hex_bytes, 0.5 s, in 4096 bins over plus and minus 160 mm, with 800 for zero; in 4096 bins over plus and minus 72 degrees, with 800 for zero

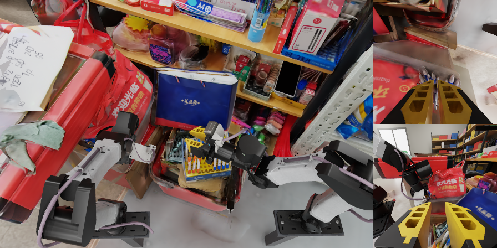R 14 759 377, -90 1 43, 43 0 90, 24. L -217 906 398, -15 93 33, -20 29 -94, 5. Camera 959, 0 87 49, 100 0 0

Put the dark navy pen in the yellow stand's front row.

800800800800800800BE07FB8047FE800800800FBE
